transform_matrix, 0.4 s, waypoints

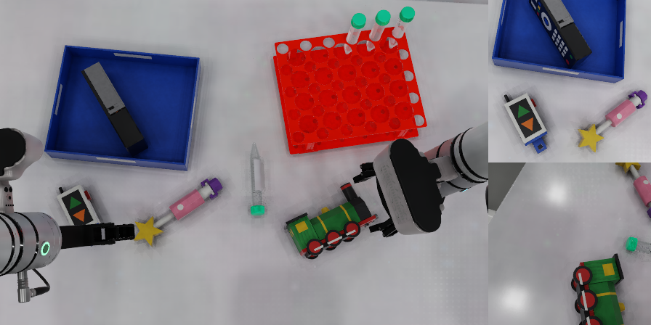R 348 -143 99, -3 35 -93, 96 27 7, 64. L 292 206 177, 19 -24 -95, 2 -97 25, 64. Camera 172 31 932, 27 0 -96, 0 -100 0
right matrix: -0.283 0.959 -0.029 0.348 0.894 0.274 0.354 -0.143 0.347 0.074 -0.935 0.099; gripper: 0.064
left matrix: 0.981 0.023 0.192 0.292 0.070 -0.969 -0.238 0.206 0.180 0.247 -0.952 0.177; gripper: 0.064

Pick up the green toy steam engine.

right matrix: -0.402 0.905 -0.141 0.339 0.852 0.426 0.303 -0.137 0.334 0.002 -0.942 0.092
left matrix: 0.983 0.008 0.186 0.292 0.052 -0.971 -0.233 0.206 0.179 0.239 -0.954 0.179
